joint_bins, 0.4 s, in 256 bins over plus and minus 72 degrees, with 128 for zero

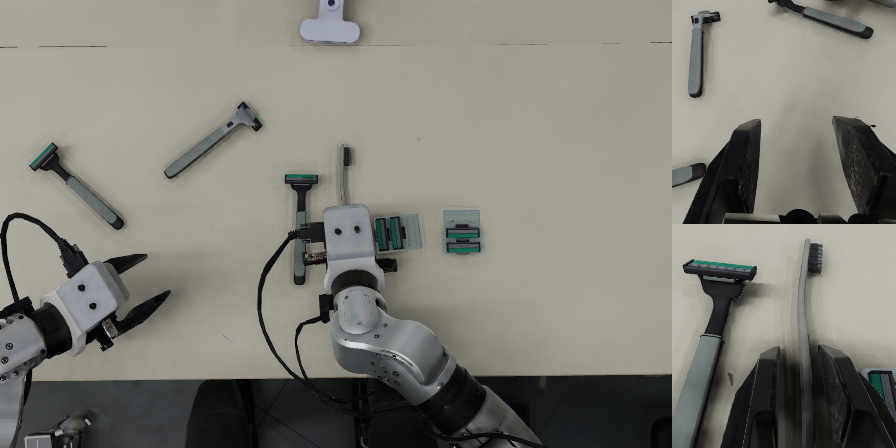R joints -26 -16 37 -12 51 39 -54, 325 -40 10, 80 8 -60, 11 -99 1, 22. L joints 4 52 10 -22 -21 24 -54, 251 171 72, 47 -68 -56, -85 -52 -8, 42. Camera 159 -31 852, 19 0 -98, -2 -100 0

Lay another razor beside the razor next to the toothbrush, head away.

127 117 117 107 146 146 125 71 73 114 101 166 134 149 141 119
